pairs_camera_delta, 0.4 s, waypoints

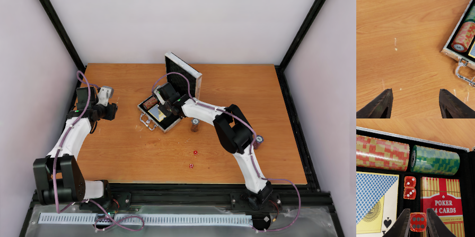R -59 -74 1078, -28 -12 95, 68 -73 10, 14. L -297 -50 968, 15 -20 97, 97 21 -11, 46. Camera 952, -1 -52 -85

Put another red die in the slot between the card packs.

R: position x=+1 y=+7 z=+15 rotation rx=+0.1 ry=+0.0 rz=-0.1 grip=-14 | L: position x=+0 y=+0 z=+0 rotation rx=+0.0 ry=+0.0 rz=+0.1 grip=-1
